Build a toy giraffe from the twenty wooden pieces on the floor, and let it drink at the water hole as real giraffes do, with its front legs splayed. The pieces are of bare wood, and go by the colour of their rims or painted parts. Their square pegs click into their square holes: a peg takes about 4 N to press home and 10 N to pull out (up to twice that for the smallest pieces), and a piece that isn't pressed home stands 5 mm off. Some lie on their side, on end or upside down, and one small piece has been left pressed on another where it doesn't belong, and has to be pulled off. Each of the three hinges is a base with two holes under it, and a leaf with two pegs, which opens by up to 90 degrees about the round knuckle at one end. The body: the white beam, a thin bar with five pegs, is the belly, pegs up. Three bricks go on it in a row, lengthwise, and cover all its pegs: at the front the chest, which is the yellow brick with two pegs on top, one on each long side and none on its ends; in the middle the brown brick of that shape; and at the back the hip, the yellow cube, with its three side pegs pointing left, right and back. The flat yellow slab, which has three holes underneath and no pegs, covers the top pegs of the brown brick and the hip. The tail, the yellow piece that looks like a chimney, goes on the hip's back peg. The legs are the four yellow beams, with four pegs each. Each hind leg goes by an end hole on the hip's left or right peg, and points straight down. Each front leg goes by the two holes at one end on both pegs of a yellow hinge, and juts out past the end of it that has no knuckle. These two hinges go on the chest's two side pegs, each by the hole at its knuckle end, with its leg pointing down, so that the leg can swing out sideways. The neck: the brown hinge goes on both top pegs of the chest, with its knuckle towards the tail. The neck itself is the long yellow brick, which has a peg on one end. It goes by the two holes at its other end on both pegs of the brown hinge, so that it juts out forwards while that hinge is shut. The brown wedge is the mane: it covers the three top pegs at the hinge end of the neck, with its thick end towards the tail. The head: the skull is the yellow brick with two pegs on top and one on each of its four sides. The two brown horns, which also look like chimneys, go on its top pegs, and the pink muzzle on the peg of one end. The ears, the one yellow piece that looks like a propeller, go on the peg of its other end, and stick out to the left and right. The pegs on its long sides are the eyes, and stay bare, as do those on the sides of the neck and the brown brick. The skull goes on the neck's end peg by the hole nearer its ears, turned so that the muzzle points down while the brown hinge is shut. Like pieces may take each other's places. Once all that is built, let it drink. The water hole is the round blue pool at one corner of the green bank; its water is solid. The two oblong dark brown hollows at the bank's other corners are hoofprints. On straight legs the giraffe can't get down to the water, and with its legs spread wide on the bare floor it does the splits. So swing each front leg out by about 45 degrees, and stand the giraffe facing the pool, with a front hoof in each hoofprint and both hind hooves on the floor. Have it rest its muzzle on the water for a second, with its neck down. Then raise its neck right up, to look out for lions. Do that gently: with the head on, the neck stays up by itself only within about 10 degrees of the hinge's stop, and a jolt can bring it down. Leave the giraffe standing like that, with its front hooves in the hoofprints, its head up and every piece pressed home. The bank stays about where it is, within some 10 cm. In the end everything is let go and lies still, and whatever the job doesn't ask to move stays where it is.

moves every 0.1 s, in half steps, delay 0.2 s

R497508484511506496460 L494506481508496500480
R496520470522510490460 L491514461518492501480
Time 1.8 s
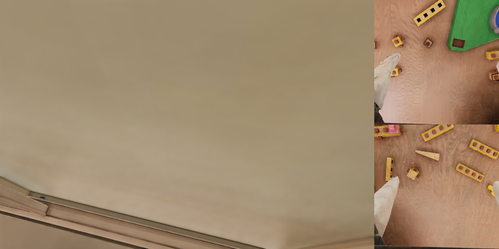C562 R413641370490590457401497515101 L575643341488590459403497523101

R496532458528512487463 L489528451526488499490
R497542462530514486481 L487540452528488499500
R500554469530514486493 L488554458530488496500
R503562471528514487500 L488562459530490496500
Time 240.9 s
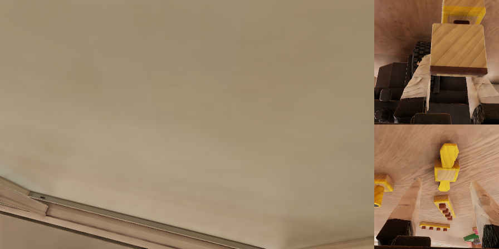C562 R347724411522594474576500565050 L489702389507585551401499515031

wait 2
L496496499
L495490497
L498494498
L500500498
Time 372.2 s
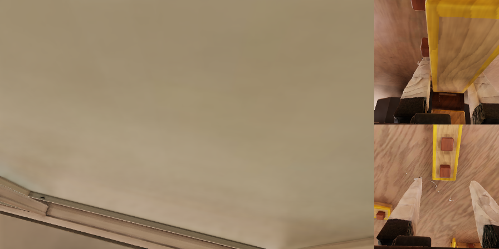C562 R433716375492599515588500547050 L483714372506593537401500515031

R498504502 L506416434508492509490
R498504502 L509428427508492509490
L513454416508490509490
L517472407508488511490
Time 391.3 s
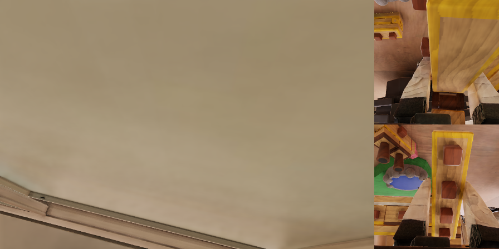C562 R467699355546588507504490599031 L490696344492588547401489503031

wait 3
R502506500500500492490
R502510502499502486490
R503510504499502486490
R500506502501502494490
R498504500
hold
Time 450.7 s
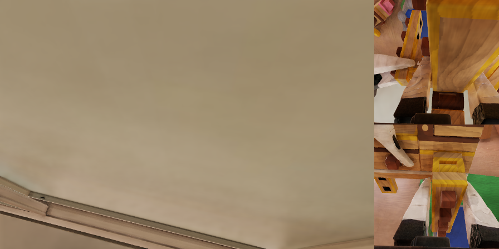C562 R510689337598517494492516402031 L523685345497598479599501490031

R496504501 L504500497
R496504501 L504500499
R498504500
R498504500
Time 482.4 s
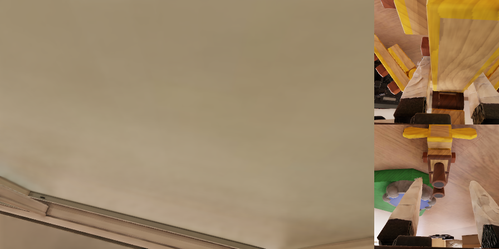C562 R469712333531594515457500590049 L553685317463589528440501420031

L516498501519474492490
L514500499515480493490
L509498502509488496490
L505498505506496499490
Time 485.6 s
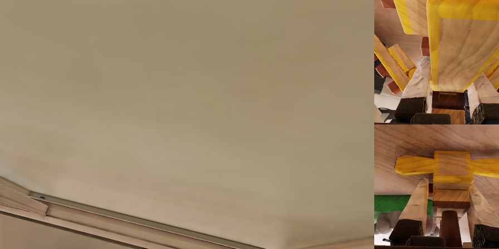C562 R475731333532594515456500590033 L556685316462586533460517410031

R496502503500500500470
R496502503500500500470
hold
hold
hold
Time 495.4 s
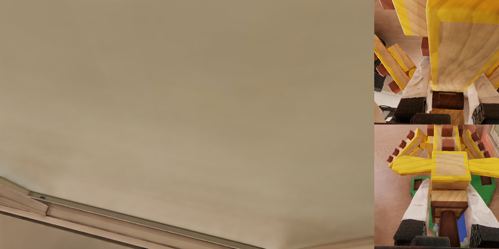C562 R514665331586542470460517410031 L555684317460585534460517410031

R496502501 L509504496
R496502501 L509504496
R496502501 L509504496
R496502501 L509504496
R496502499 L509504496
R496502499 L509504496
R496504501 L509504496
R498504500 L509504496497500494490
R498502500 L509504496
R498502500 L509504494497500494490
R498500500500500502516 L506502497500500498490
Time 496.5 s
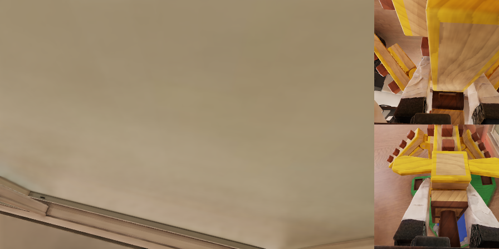C562 R514664331586542471461518410031 L555684317460585534460517410031

R500498500500500500516 L500500502
R487494505500500500513
R477492506 L487494507503498506490
R459488508 L487494507503498507490
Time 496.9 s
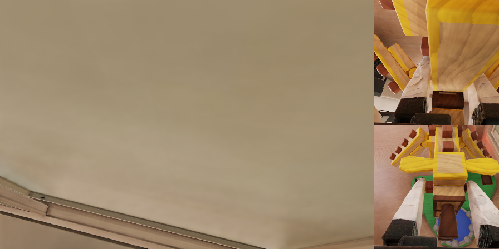C562 R513664332586542471461518410045 L558685316464587532460517410031

R448484506 L489494504503498507490
R457478476 L485504507498498502490
R471474442 L481512510493500497490
R488470427494506501500 L479526508486500490490
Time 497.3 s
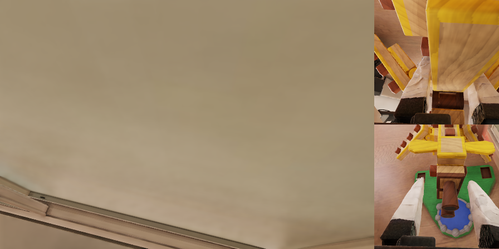C562 R505662335587542473462519409045 L557686316463587532461516409031

R498470427492508500500 L477534506481498487490
R502482459 L474540505479500488490
R502494479 L475542509479502488490
R502498491 L480546512486500490490
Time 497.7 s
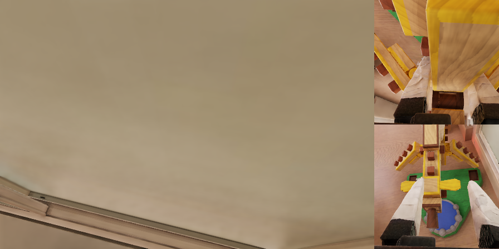C562 R503658325586542471461518410045 L555692315472594519463508408031

R503500493 L482550514493500495490
R503500493 L490544512
R502500491 L495538507
R503500495 L497522505
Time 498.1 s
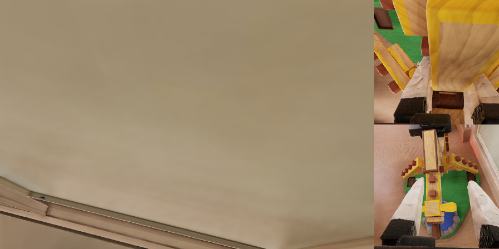C562 R502657324586542471461518410045 L553700315479597509463501407031

L494508501
L492500500
L492498500
L492498500
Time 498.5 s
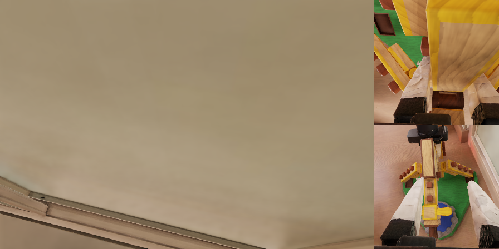C562 R503657323586542470460517410045 L553704316480597511463503407031

L491498498
L494498499
L496500499
hold
hold
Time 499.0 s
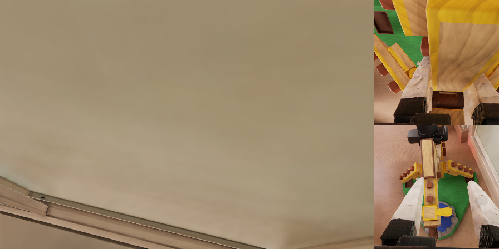C562 R503657323586542470460517410045 L552704316479597511463502407031

hold
L500508498498500500490
L499516496496500501490
L500522498
L503522504
L503516504
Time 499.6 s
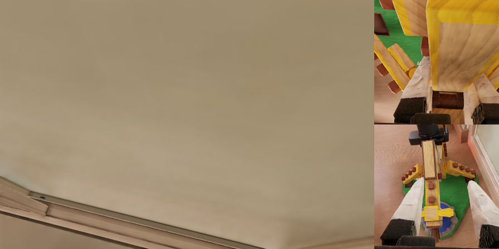C562 R503657323586542470460517410045 L552705315478597509463500407031

L502514502
L504514499
L504512499
L504508501
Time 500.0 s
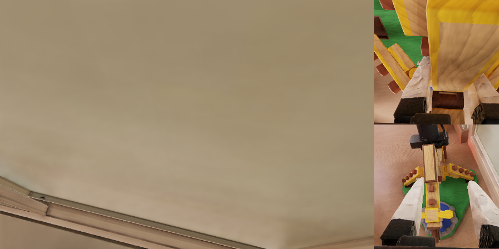C562 R503657323586542470460517410045 L552708316478597509463501407031

L502506502
L500506500500502498490
L496506501499502496490
L496506501
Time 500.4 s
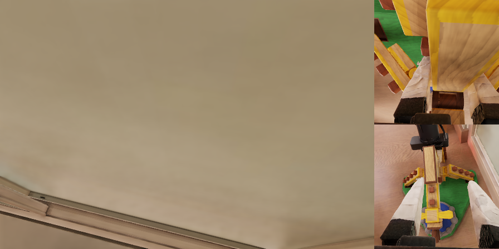C562 R503657323586542470460517410045 L552709316478597509463501407031

hold
L502504502
L502504502
L502504502
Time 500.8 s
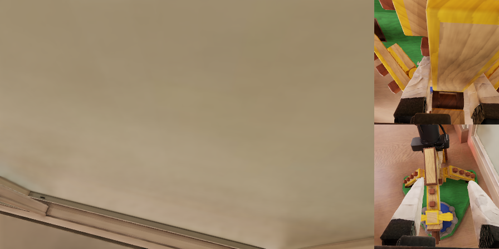C562 R503657323586542470460517410045 L551710316479597509462500407031

L504502501
hold
L502500500500500498518
L500500500500500500518
R488516514 L506484499500500500515
R477532529 L513468495
R462560558 L517442491
R454576580505496503500 L519424490
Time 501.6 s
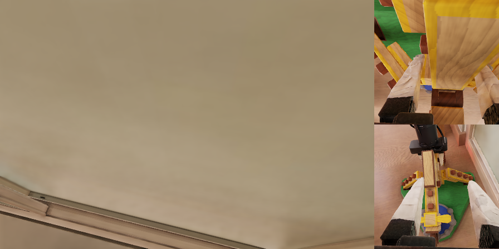C562 R502657323586540468459516410045 L551709315479597509462500408048

R448586589507496505500 L507408493495500495513
R447586587511488506500 L495398495492500491513
R468558559511490506500 L489430496495500497506
R486526525507496505500 L497466493
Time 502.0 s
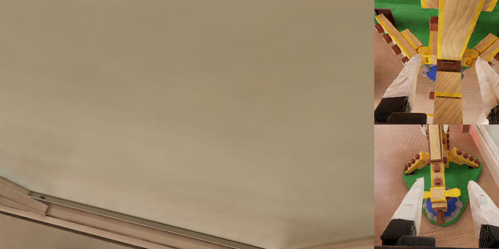C562 R493669335586540469460515410045 L553695315482598509462502408057

R499502506 L504492497
L504498501
L506500501
L507500503
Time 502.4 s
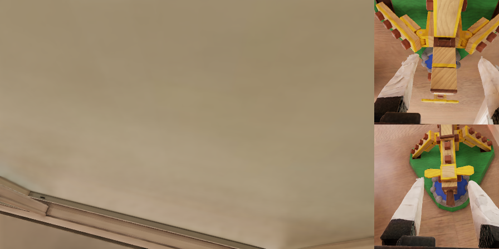C562 R490675340586544473462518409045 L551689315481598507461500408061

L504500501
hold
hold
hold
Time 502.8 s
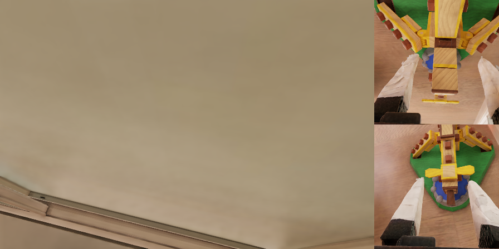C562 R490675340586544473463518409045 L551689315482598508462500408061

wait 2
L503518504500498498460
L503538506498498498460
L504548509500498498460
L503544514502500498479
L500534510502500500493
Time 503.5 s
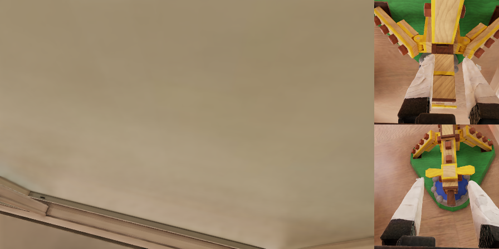C562 R490675340586544473463518409045 L552692314482598505463498407020

L500528508
L499524504
L496516501
L492512501
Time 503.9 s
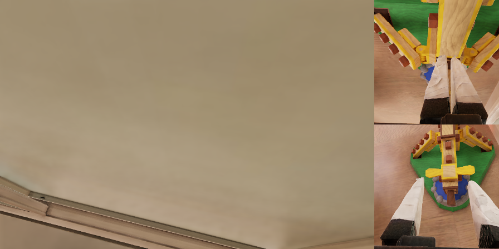C562 R490675340586544473463518409045 L552698316484598506463499407002

L490510500
L496510499
L502510500
L502510500
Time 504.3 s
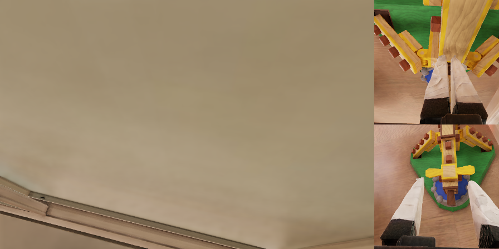C562 R490675340586544473463518409045 L552700316484598506464500407002

L500510502
L498508502
L498504500
L498504500
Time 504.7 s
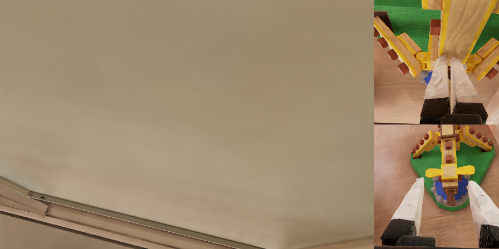C562 R490675340586544473463518409045 L552701316484598506464500407002

L498504500
L498504500
hold
hold
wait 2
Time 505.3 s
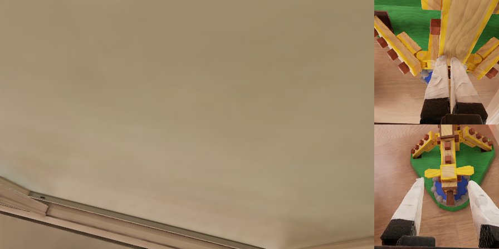C562 R490675340586544473463518409045 L552701317483598506464500407002

R477498498 L502494500500500498540
R455496496 L506486501500498498540
R419498491 L504476491496498499540
R400496486 L503470481494498501526
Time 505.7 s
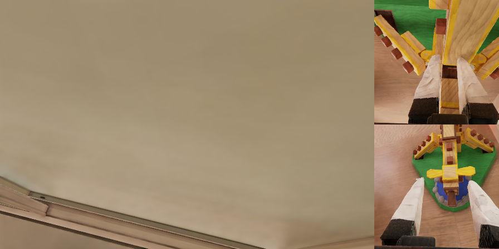C562 R488674341587543474464519409045 L553701319484598509463502407025

R387496485 L503464485494498501513
R387494485 L504464491
R387494483499504504500 L503464495
R389494482499504506500 L503464495
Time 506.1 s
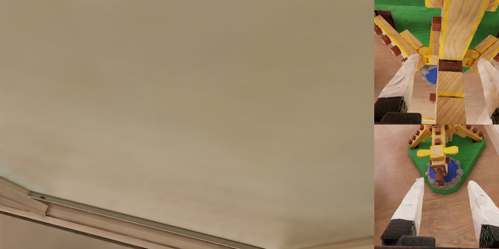C562 R470673340587542475465519409045 L553697316484599506464499407060

R409496483497502507500 L494454499498500498500
R429496481497502505500 L484444501497500494500
R463498487 L462424505494500489500
R484502491 L449410508489500484500
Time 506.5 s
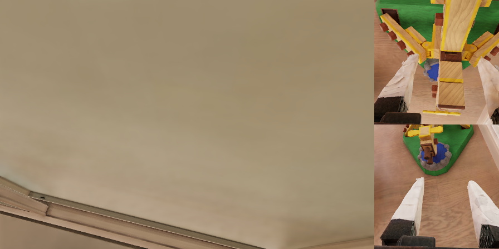C562 R451672338587543475464519409045 L554691317487599505464500407060

R497500494 L424436516486502478500
R499500496 L410470521485502472500
R499500496 L396510540488506468500
R499500496 L391534549489510461500
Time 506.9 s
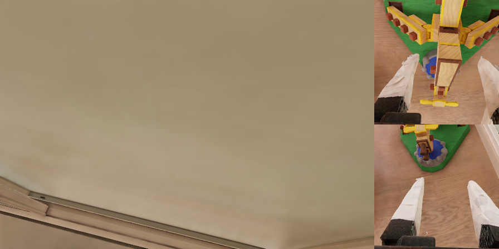C562 R448672337586544474463519409045 L546679319506600496467498406060

R499500496 L390548555490510457500
L391552557491512455500
L412548549495512462500
L430542540496512466500
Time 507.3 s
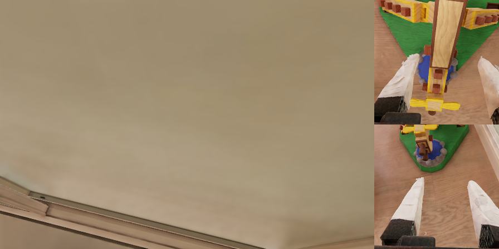C562 R448672337586544474463518409045 L528682324533593486468497405060

L460534524498510478500
L486530513500508490500
L503520506
L511510494
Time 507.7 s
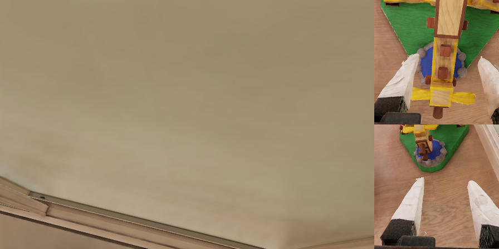C562 R448672337586544474463518409045 L517689329547586482464500407060

L508504490
L506502489
L504498491
L503496493
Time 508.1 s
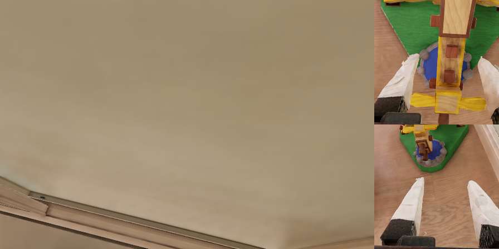C562 R448672337586544474463518409045 L518692330548586481463500407060

L501494494
L501494494
L501494494
L501494494
L501496496
L502498498
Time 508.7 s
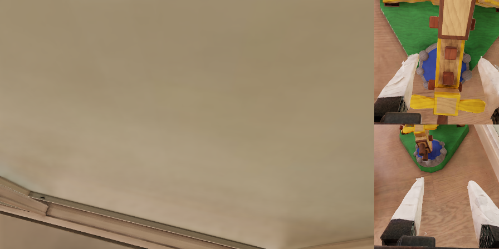C562 R448672337586544474463518409045 L518692329548586481464500407060

hold
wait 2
L489494506
L479488510502502502500
L481498510
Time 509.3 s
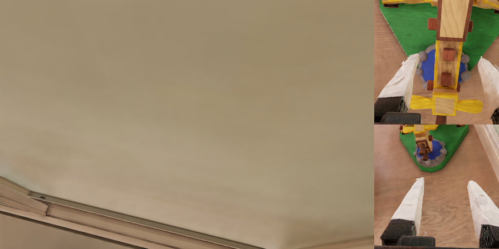C562 R448672337586544474463518409045 L519692329548586481464500407060

L491510508
L500516502
L507516495
L507510497
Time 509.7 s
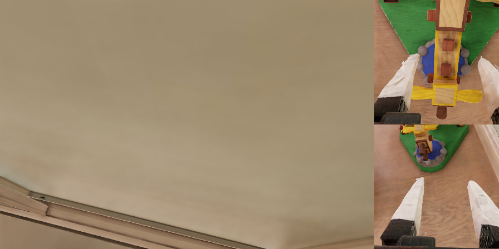C562 R448672337586544474463518409045 L516691330546587481462500407060

L504504499
hold
hold
hold
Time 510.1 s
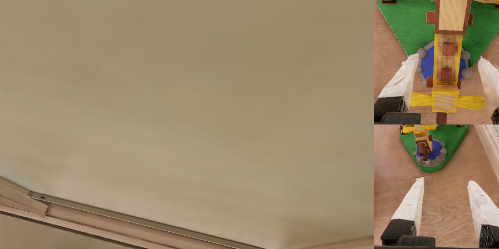C562 R448672337586544474463518409045 L517693329547586481462500407060

L508516499
L515528495
L517524493
L513520493
L511518496
L512516498
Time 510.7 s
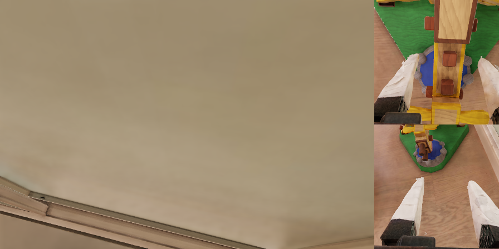C562 R448672337586544474463518409045 L519697328547586481462500407060

L507510497
L506510497
L506510497
L508512499
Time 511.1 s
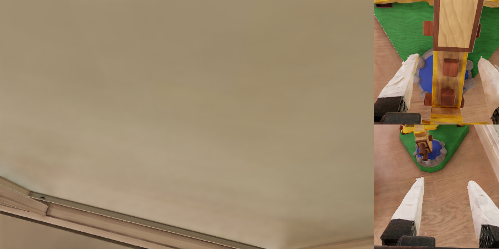C562 R448672337586544474463518409045 L521700328547586481462500407060

L508512499
L508512499
L506508499
L502504500500498500460
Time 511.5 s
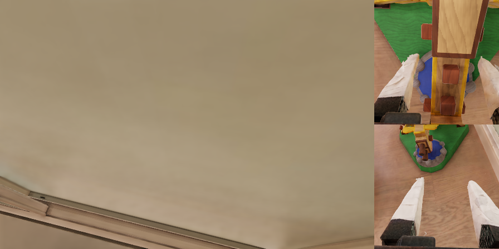C562 R448672337586544474463518409045 L522702328547586481462500407060

L500502500500500502460
L500500500500500502460
L500500498500498500469
L500500498500498500469
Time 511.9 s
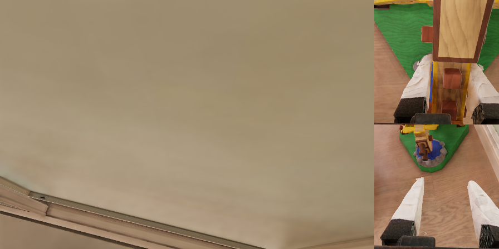C562 R448672337586544474463518409045 L522703328546587481462500408031

L500500500500500500469
hold
hold
hold
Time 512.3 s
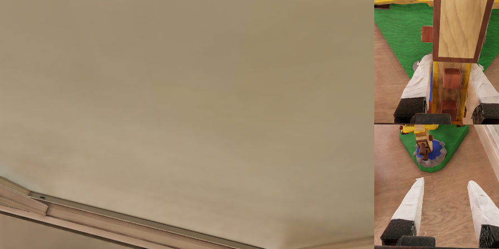C562 R448672337586544474463518409045 L522703327546587481463500407031

hold
L498494500503500506490
L494488503504500511490
L496476501508500523490
L498470500512498532490
L505464495515496534490
L509464492513496534490
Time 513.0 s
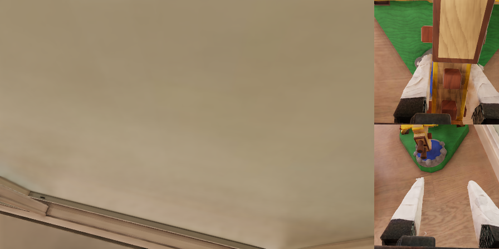C562 R448672337586544474463518409045 L522701328538591484462500408031

L511464492513496534490
L511464492513498534490
L511464492513498534490
L513464492513498534490
